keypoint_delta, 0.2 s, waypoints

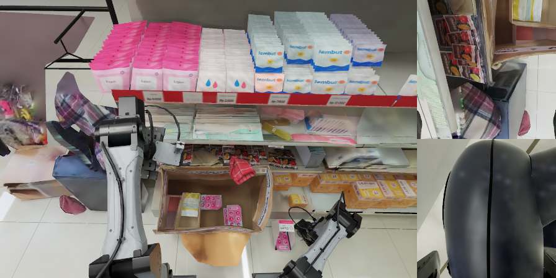R 544 1233 353, 7 92 40, 57 29 -77, 73. L -149 533 367, 8 91 41, -11 42 -90, 98. Camera 1268, 2 77 63, 100 -2 0

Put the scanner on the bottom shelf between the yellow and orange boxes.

R505499502503504494498499500 L500499501501503495502500503
